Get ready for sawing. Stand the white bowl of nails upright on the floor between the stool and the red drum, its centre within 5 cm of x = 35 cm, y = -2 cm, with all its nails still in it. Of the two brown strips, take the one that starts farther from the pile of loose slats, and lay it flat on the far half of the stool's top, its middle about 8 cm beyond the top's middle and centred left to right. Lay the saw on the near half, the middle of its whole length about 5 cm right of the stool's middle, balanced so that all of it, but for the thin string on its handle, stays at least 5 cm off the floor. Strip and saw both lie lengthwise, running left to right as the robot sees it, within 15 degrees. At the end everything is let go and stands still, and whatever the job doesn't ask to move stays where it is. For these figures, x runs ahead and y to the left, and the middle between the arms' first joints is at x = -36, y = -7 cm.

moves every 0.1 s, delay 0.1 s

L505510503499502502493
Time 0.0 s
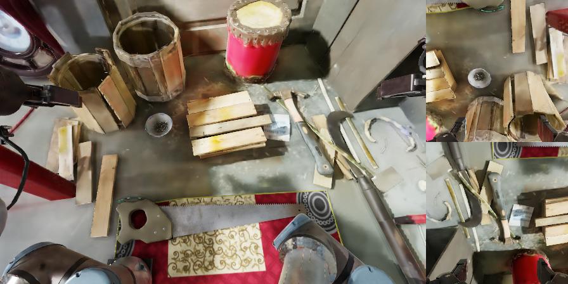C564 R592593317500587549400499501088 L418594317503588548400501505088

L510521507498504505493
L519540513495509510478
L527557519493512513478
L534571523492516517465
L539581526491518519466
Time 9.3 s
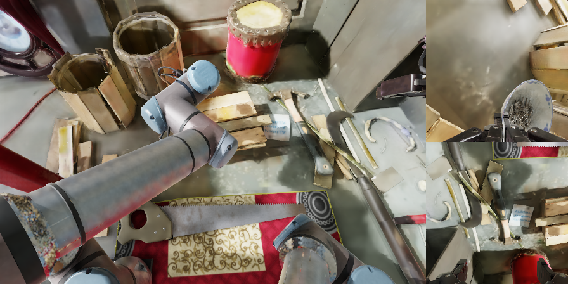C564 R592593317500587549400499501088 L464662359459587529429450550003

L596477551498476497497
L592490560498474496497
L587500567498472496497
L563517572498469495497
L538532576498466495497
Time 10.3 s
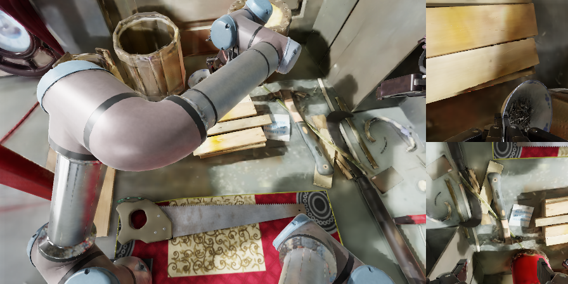C564 R592593317500587549400499501088 L498668395459591501409459504003

L499555507500496499497
L500546504
L499539501
L499532500
L499528500
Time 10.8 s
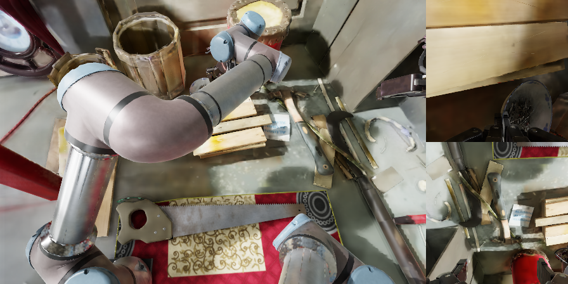C564 R592593317500587549400499501088 L498681397460592500408460501003

L500521500
L500515499
L500510499
L500507499
L500505499
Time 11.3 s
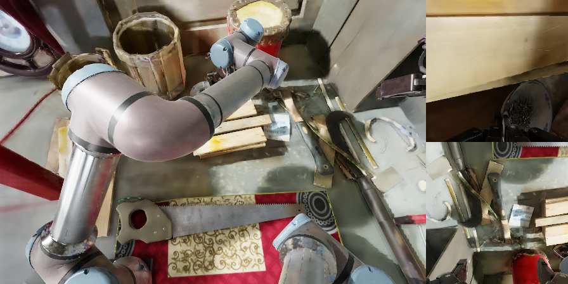C564 R592593317500587549400499501088 L498686397460592500408460500003

L500504499
L500504500
L500503500
hold
hold
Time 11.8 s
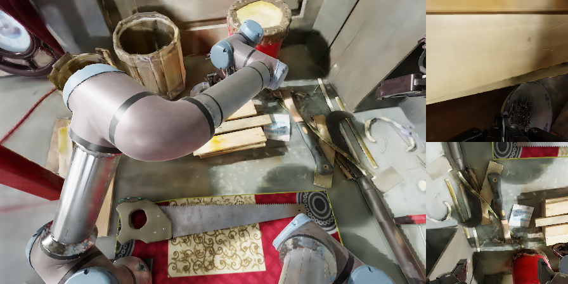C564 R592593317500587549400499501088 L498687397460592500408460500003

hold
hold
hold
L500499500500500500527
L500499500500500500527
L500499500500500500527
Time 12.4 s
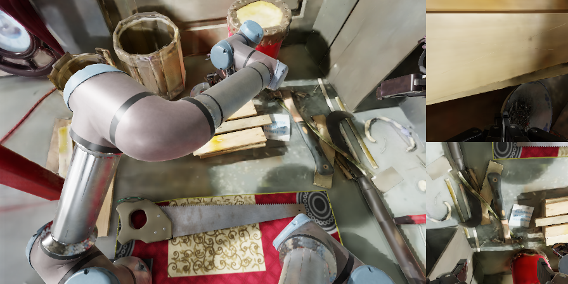C564 R592593317500587549400499501088 L498687397460592500408460500003

L500499500500500500527
L504488500500500500515
L509478500
L512466500
L513456500
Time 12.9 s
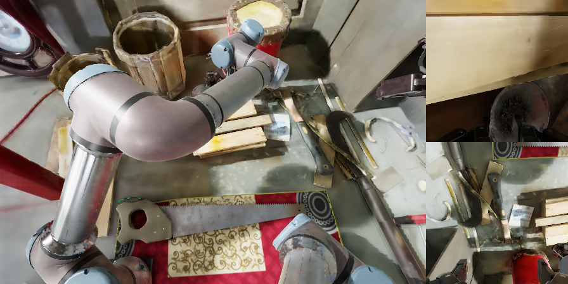C564 R592593317500587549400499501088 L499685397459591500409459501030

L503444491500500499505
L492435482499500498505
L473439462498499495520
L457447445497499493520
L443460431496498492530
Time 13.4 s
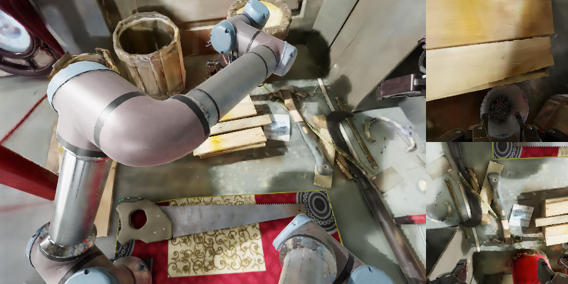C564 R592593317500587549400499501088 L498669393461592499408461501035

L434470422495498491529
L429481418495498490528
L425489416495498490524
L423498417496498491513
L421505417496498491510
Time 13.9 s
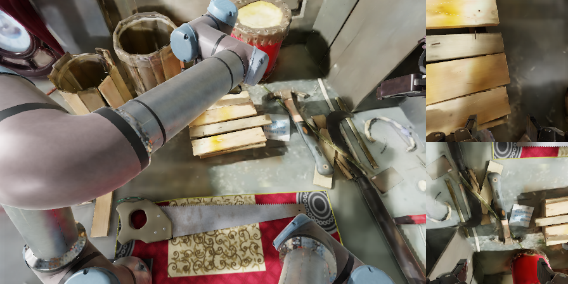C564 R592593317500587549400499501088 L479660370470595494405470500068

L421511418496498492500
L420516419497498493500
L419520421497498493500
L419522422497498493500
L417523424497498493500
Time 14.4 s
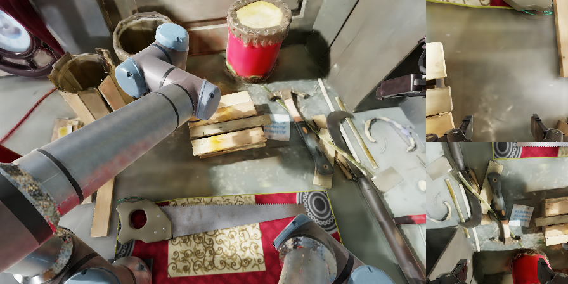C564 R592593317500587549400499501088 L453664343478597489402478499074

L416522425497498492500
L414519428496498492500
L411517431496497491500
L407510439495496490500
L403504446495496488500
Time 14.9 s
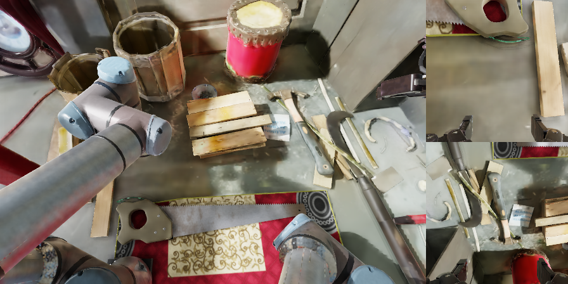C564 R592593317500587549400499501088 L429669323486598486401485498074

L406510456495495488500
L410517464495495488500
L433526474496496490500
L453533483498497493500
L473528490499498496500
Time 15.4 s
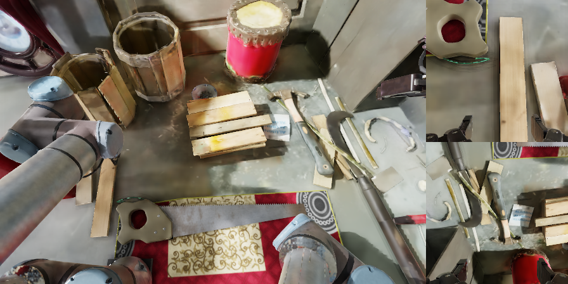C564 R592593317500587549400499501088 L401674310499598480400498493074

L486520494
L493512497
L497507498
L499504499
L499502499
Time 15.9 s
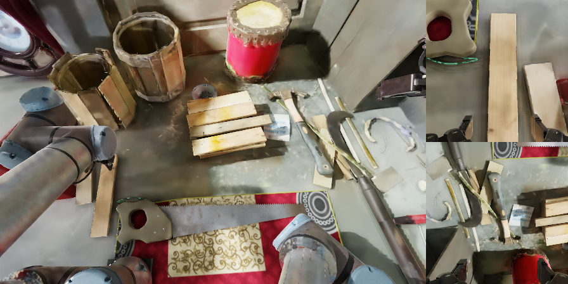C564 R592593317500587549400499501088 L398679309501598480400499492074

hold
hold
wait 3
L499513501499500499495
L498526502499500499495
L497534503499500499495
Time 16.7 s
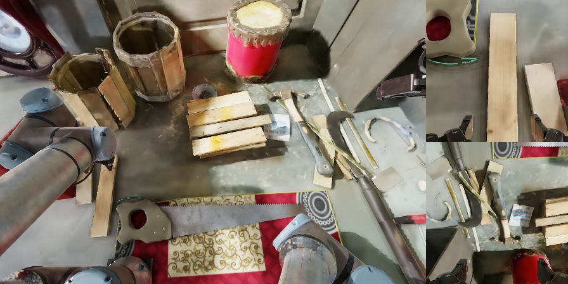C564 R592593317500587549400499501088 L397681309501598479400500492074

L497538503
L497535502
L498532501
L499528501
L499526500
